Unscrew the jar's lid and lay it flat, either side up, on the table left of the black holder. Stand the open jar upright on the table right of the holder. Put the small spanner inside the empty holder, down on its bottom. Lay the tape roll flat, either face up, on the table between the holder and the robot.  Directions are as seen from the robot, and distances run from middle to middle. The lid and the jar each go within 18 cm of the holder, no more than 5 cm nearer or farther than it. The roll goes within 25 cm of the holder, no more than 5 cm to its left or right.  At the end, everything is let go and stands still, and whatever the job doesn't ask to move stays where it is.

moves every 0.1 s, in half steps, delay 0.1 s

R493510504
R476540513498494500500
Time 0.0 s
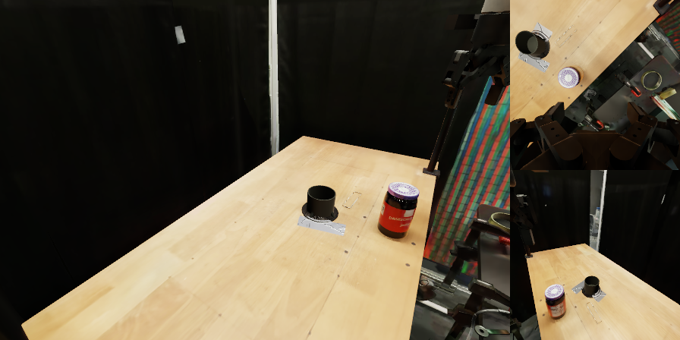C528 R610535376500600503599499515085

R449584522498486500500
R423634524496478499500
R404678517496470499500
R396706502494466499500
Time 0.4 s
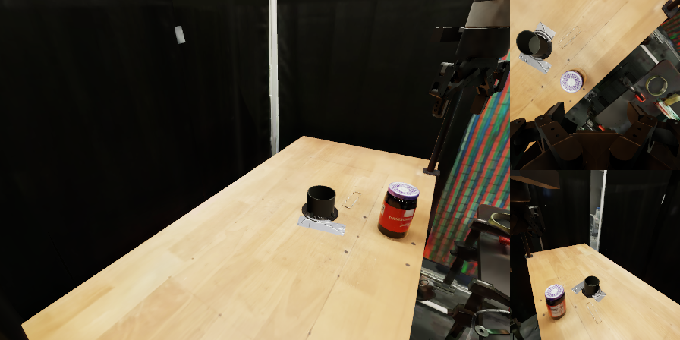C528 R605542379500600503598500519085

R399714485494466499500
R415698470494470499500
R436658466496476499500
R460610471496484499500
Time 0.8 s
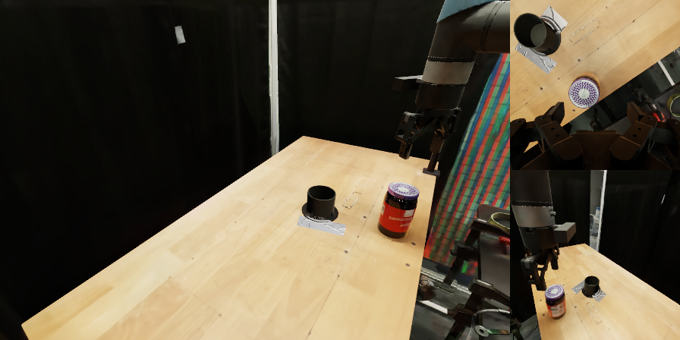C528 R593566379500600501595500532085

R477568478498490498500
R491538485498494498500
R496520489
R500512492
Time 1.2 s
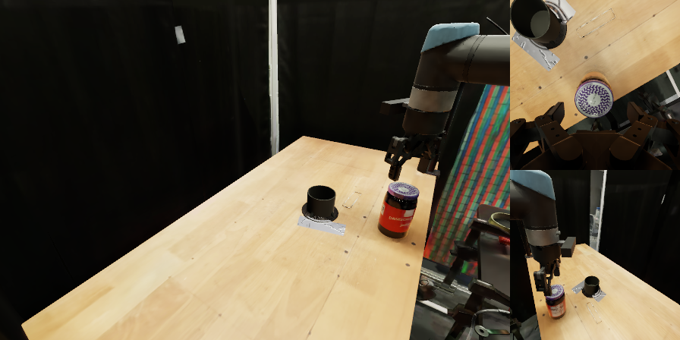C528 R589575377500600501593500536085

R501508494
R501506494
R501504496
hold
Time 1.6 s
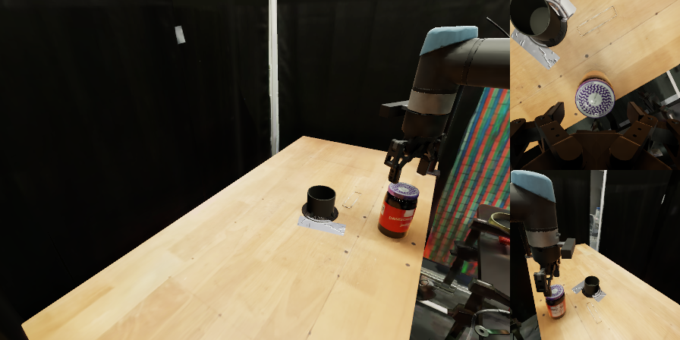C528 R589577376500600500593500537085

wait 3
R500510502
R498522502
R498534502
R498542502
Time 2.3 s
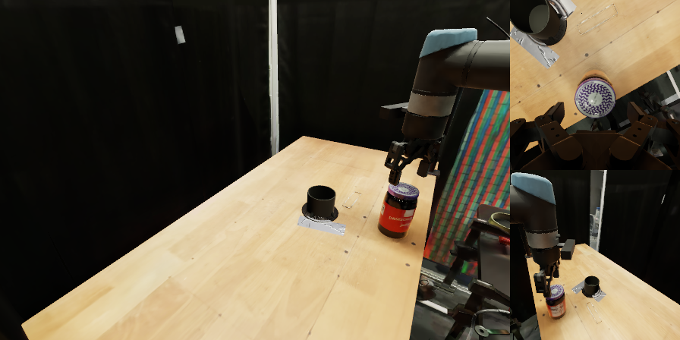C528 R589578376500600500593500537085

R498546502
R498540502
R498532502
R498524502
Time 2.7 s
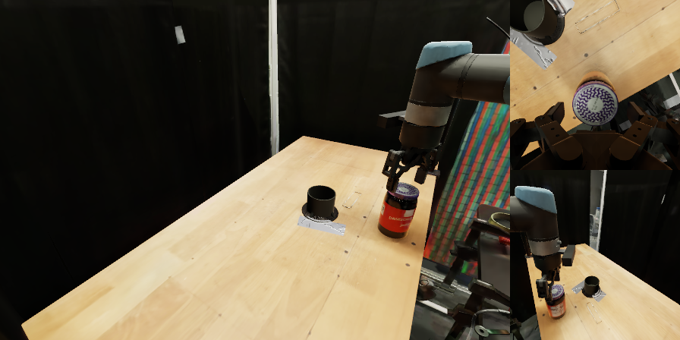C528 R589583376500600500593500537085

R498516502
R498510502500502500460
R500506500500502500460
R500504500500502500460
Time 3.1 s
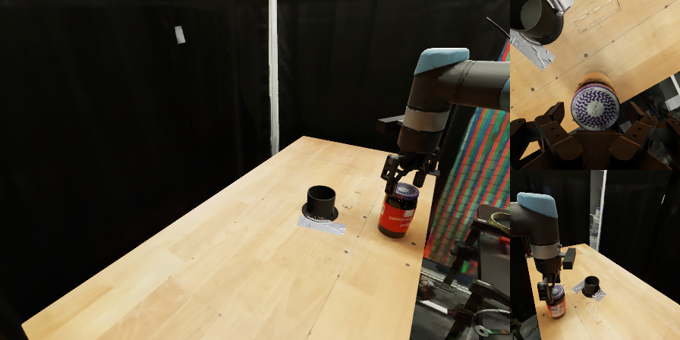C528 R589585376501600500593500537085

hold
R500502500500500500460
R500498500500500500460
R502482498500500500460
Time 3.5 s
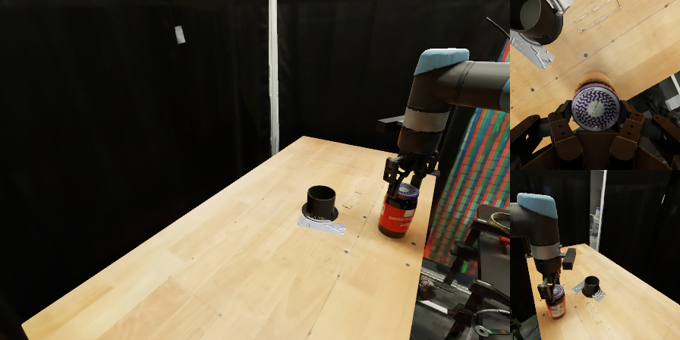C528 R589585376501600500593500537063

R500470500500500500460
R500458500
R498450502
R496444503
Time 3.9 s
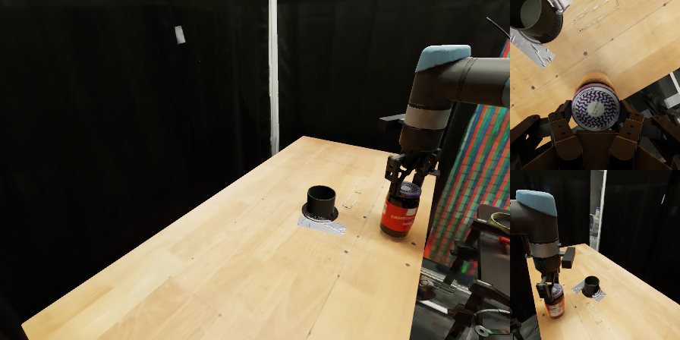C528 R589583375501600499593499537063

R497442505
R497446505
R497446505
R497446505
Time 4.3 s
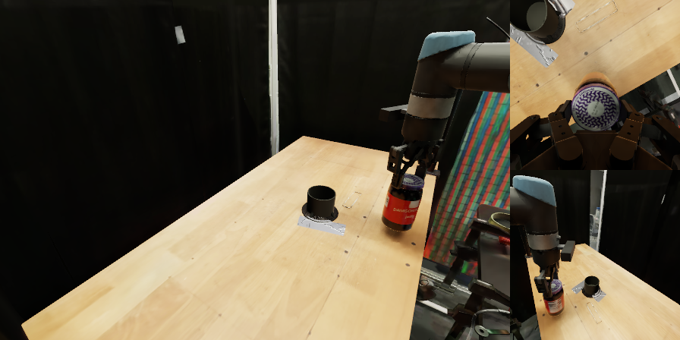C528 R589578375501600499593499537063

R497444505
R497444505
R497442505
R497442505
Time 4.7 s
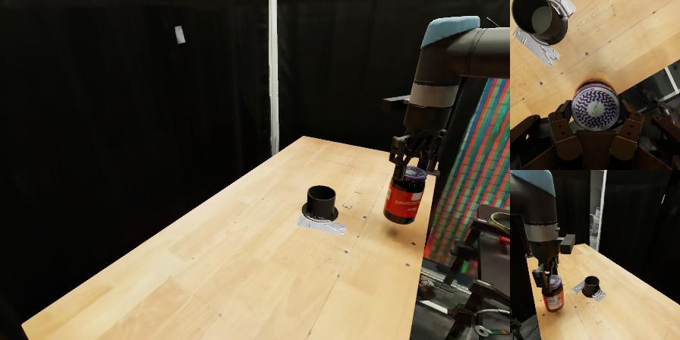C528 R589572375501600499593499537063

R497446505
R497458505
R496468503
R498478502
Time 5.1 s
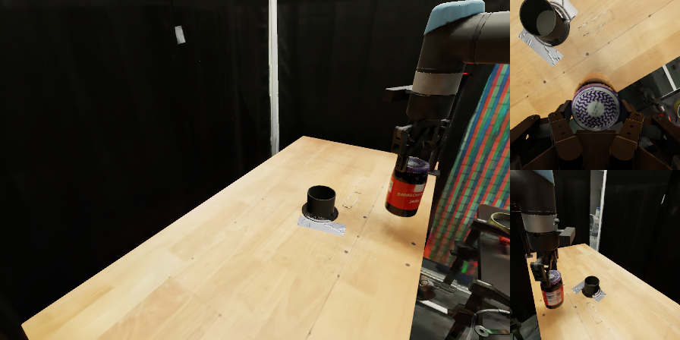C528 R589567375501600499593499537063

R498484502
R499488504
R497490505
R497492505
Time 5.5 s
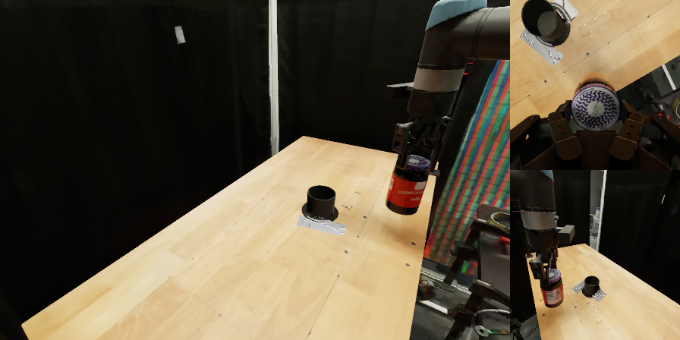C528 R589566375501600499593499537063

R499494504
R498496502
hold
hold
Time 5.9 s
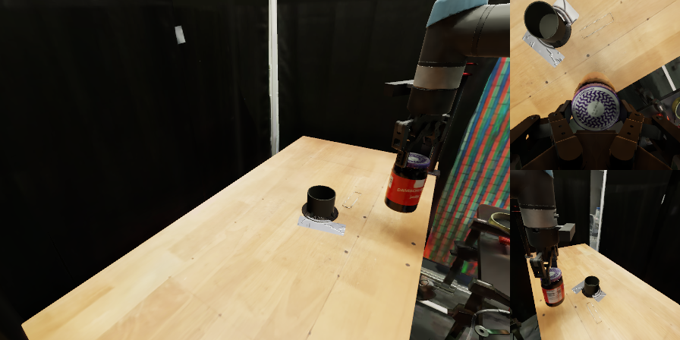C528 R589565376501600500593500537063

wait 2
R485498509500500502490
R442492538499500506490
R382486574496500511490
R321488607495500515490
R280498625493500518490
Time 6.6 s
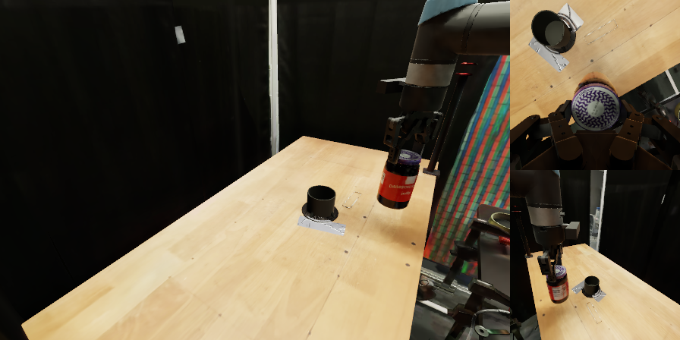C528 R583564380498600499593502537063

R318502602493500516490
R323514592493500514490
R357518571494500511490
R398516549496500509490
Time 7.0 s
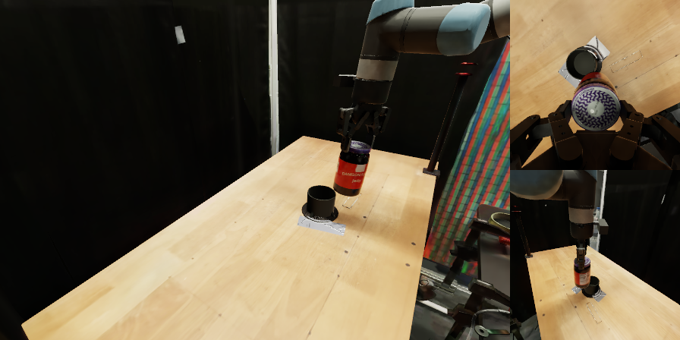C528 R560563393492600496593509537063

R434514529
R462510516
R481506506
R490504502
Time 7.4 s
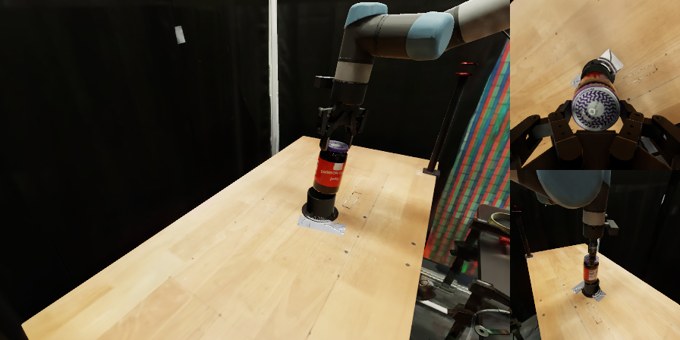C528 R551564398489599495592512537063

R494504499
R496502499
hold
hold
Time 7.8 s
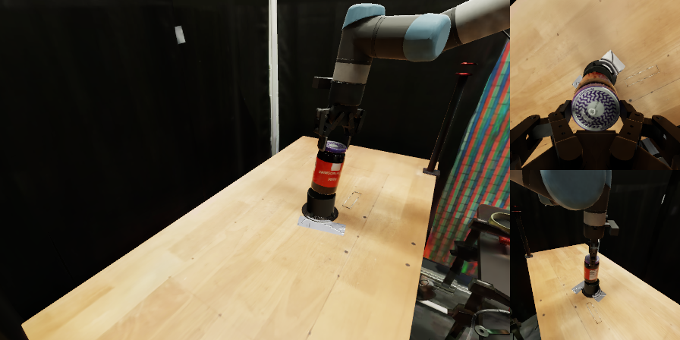C528 R550565398489599495592512537063

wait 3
R501504504
R498510509
R496514511
R496514513
R498514511
R500516508
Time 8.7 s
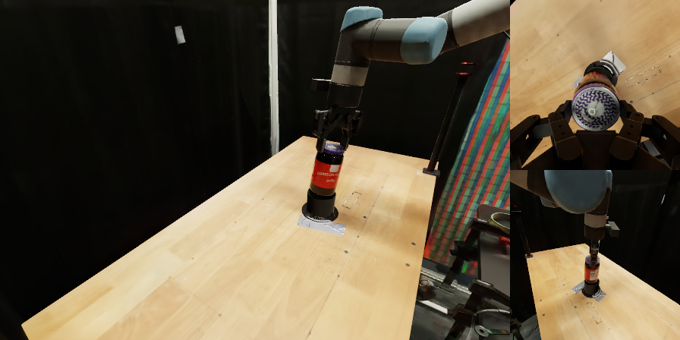C528 R549566399489599495592513537063

R502514508
R503514505
R507514505
R509512504
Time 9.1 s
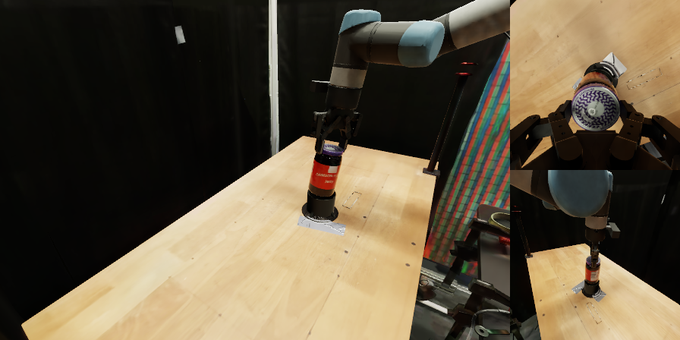C528 R548567399488599495592513537063

R509512502501500496490
R507512503
R504512501503500493490
R500512500502500491490
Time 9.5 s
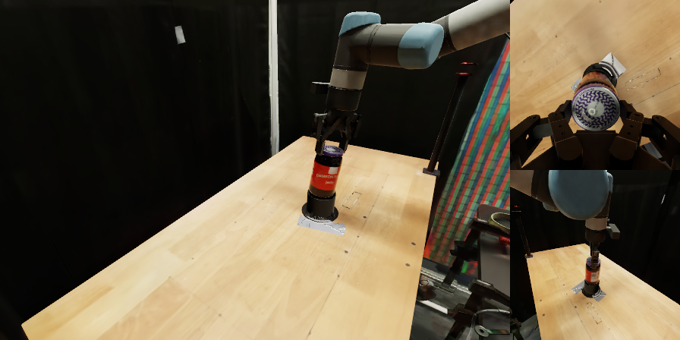C528 R549568400489599496592512537063

R498510498502500491490
R496508499502500491490
R496506499503500493490
R496506499501500494490
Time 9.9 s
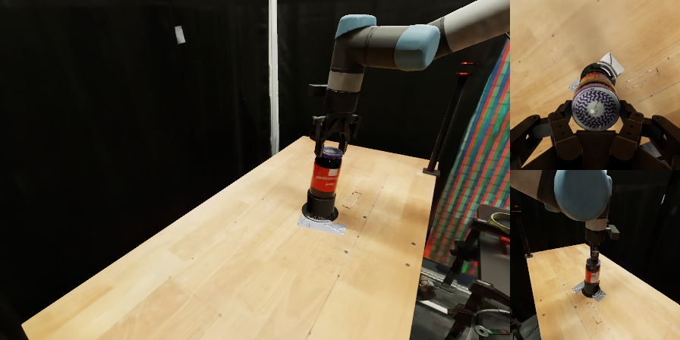C528 R549569400492600496592509537063

R498506498
R497506496501500494490
R497506496
R497506496503500493490
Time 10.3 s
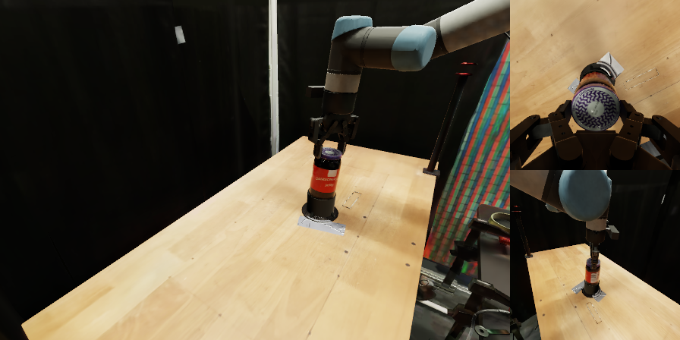C528 R548570399494600497593507537063

R496508499503500495490
R496508499
R498506498
R498504500
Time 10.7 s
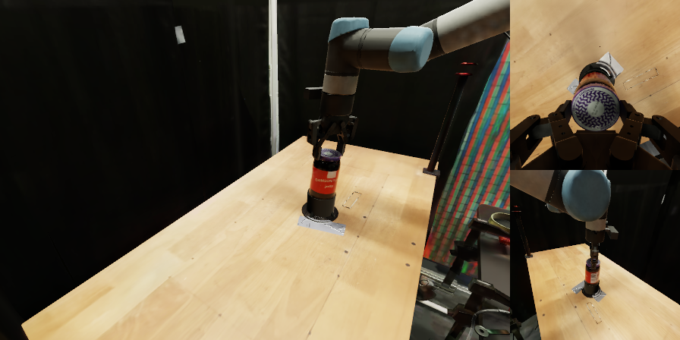C528 R547571399496600498593505537063

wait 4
R498508498501500494490
R493516497502500491490
R493528497502500491490
R493536497503500493490
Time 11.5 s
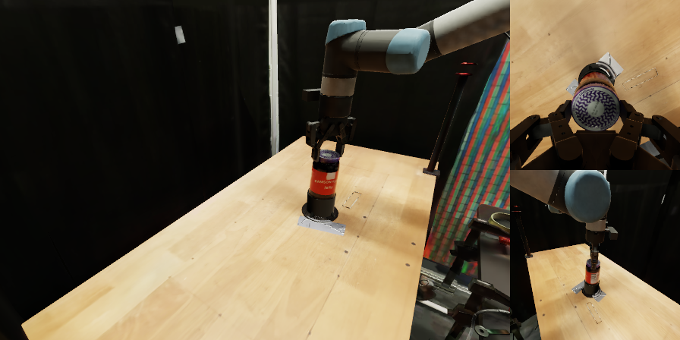C528 R547572399498600499593502537063

R495542497
R498546498
R500550498
R502552498
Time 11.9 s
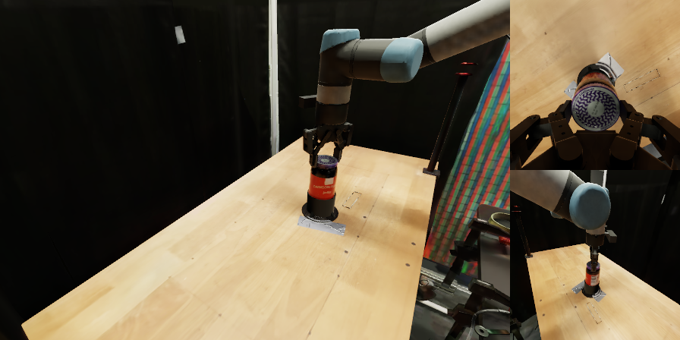C528 R546576399500600500593500537063

R502544498
R504536497
R504528499
R509520502
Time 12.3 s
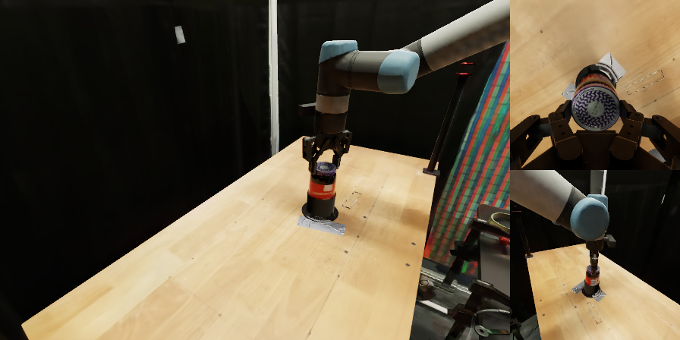C528 R546581399500600500593500537063

R512514508
R515510511
R517508513
R517506515
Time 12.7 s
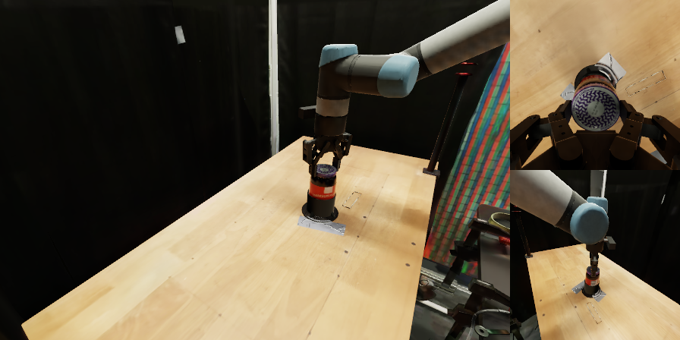C528 R546583399500600500593500537063

R517506515
R519504513500492498490
R519504513500486498490
R517504513500466498490
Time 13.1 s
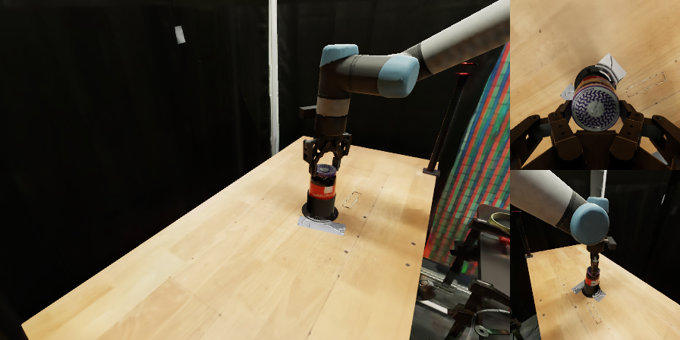C528 R546583400499600500592501539063

R517504513500450498490
R517504513502424498490
R516504511502402498490
R517504513502372498490
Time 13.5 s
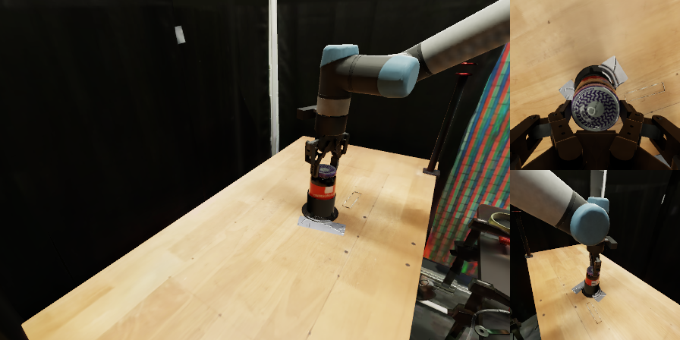C528 R546583400499600499585501552063

R517504513502348498490
R517504513502330498490
R517504513504318497490
R517504513504310497490
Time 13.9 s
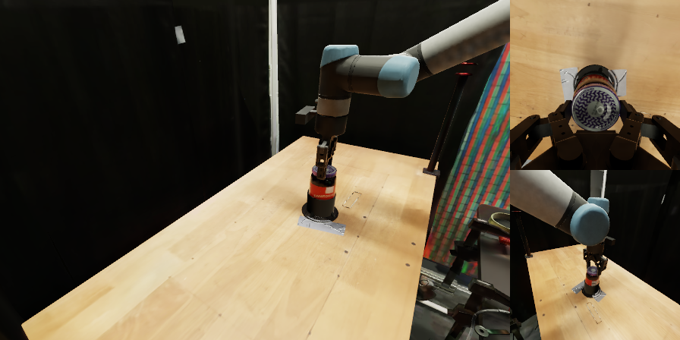C528 R546583400499600499538501593063

R517504513504304497490
R514504507502344498490
R509506502502384498490
R505506497501424496490
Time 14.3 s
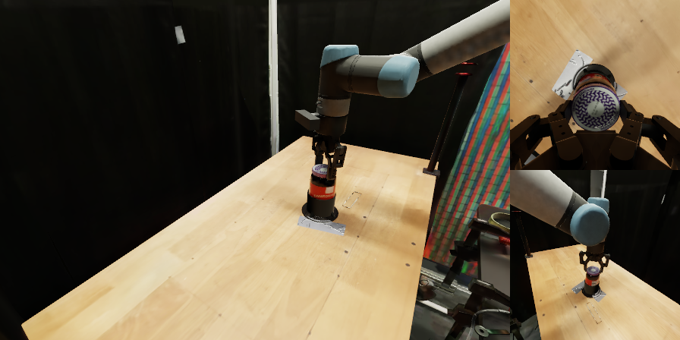C528 R546583400499600500471500596063

R503508495501458496490
R501508494501480496490
R498506492500490498490
R498492492
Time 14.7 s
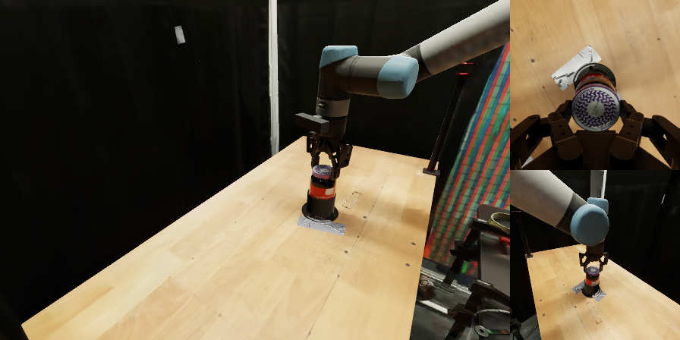C528 R546583399500600500449500586063

R499480494
R501468496
R502464498
R502470498
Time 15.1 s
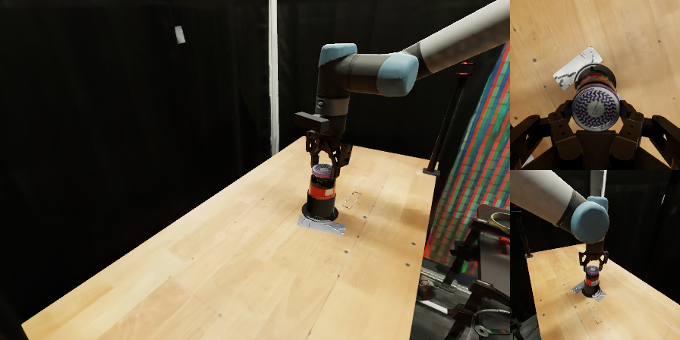C528 R546582399500600500447500585063

R502478498
R502488498
R502492498
R502496498
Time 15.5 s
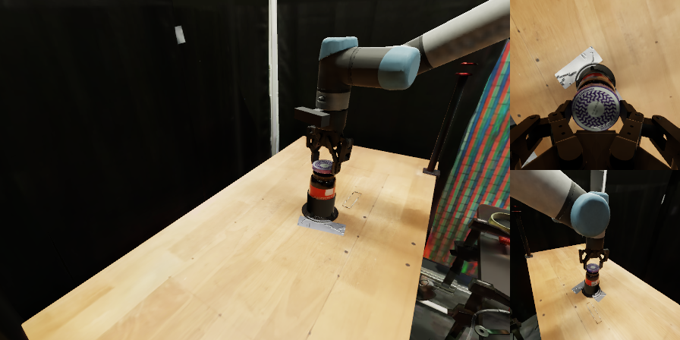C528 R546579399500600500447500585063

hold
hold
hold
hold
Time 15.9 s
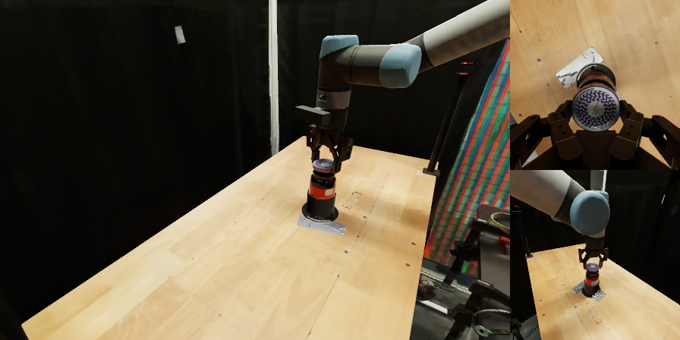C528 R546578399500600500447500585063

hold
R472504471500494500490
R421508412502482500490
R397510380500476500490
R409510392500480500490
R435508421500486500490
R462506454500492498490
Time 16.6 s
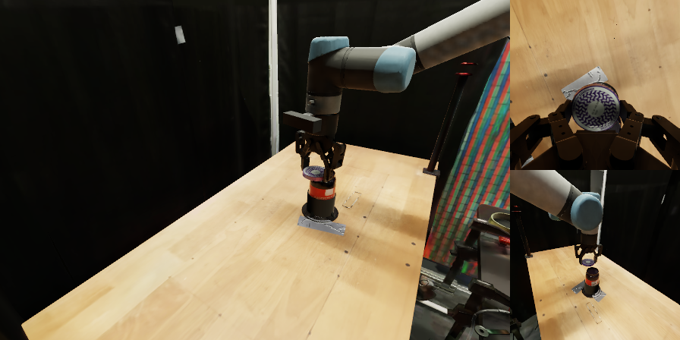C528 R537579388500600500441500580063

R481504477
R490504490
R495504495
R498504498
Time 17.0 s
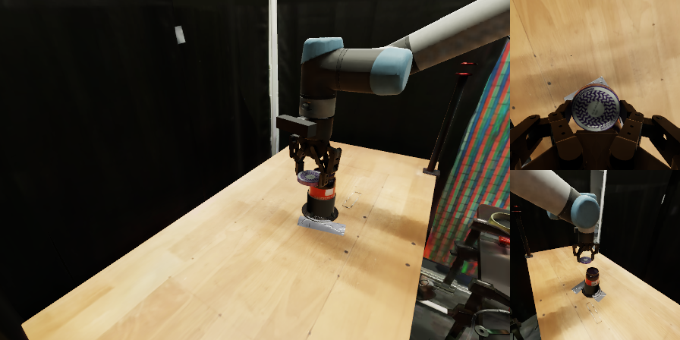C528 R533579384500600500439500579063

hold
hold
hold
hold
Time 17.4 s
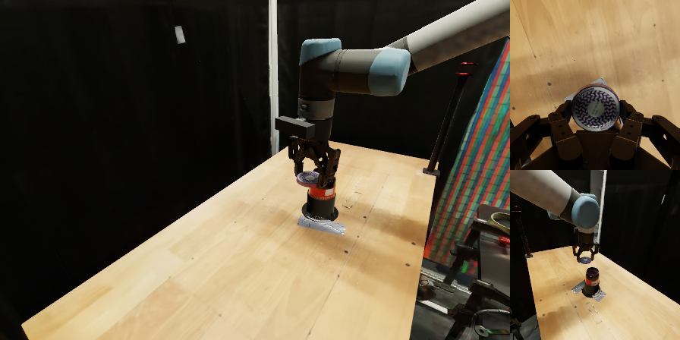C528 R533580383501600500438501579063

hold
R484538489500496502490
R451628457500488502490
R427714421500480502490
R436698423500482500490
R445694417500482500490
R467634439500488500490
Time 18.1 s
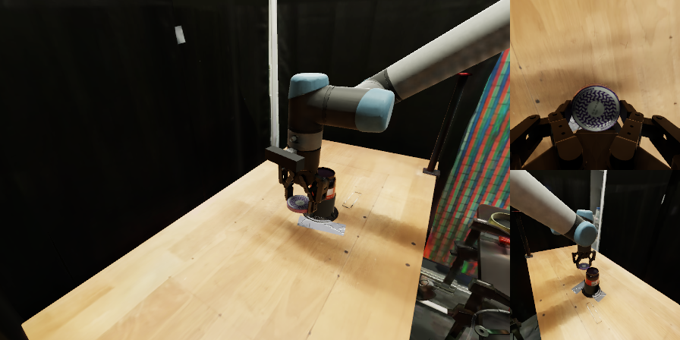C528 R526598378500600500434500575063

R482588459500492500490
R491550475
R497526486
R500514492
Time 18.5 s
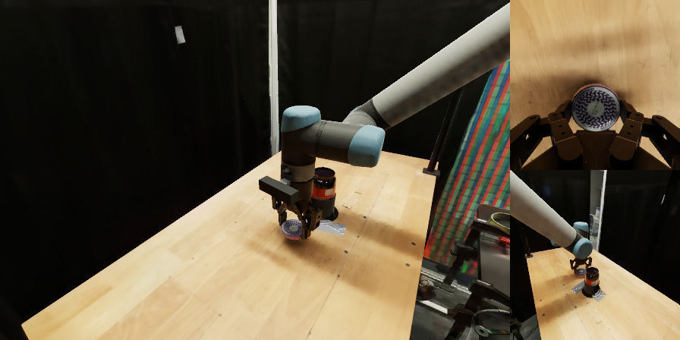C528 R523610372500600501431500572063

R501508494
R503506495
R502502498
hold
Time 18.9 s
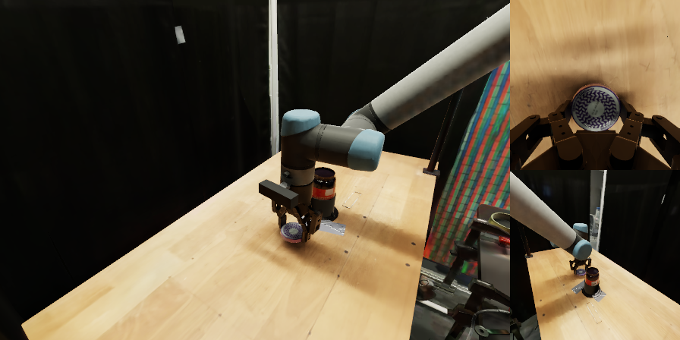C528 R523612371500600500431500572063

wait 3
R500504500
R500510500
R500514500
R500518500
R500516500
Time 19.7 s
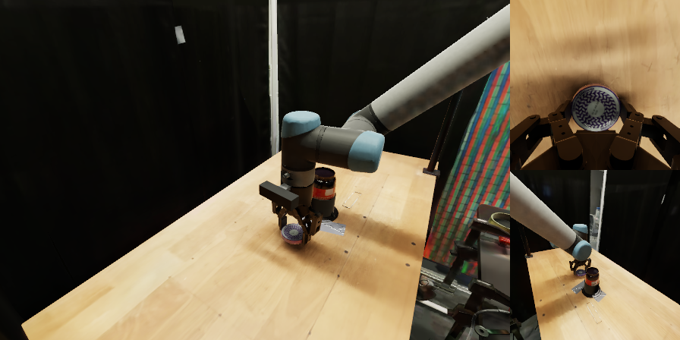C528 R523613371500600500431500572063

R500514500
R500510500500500500522
R500508500500500500522
R500504500500500500522
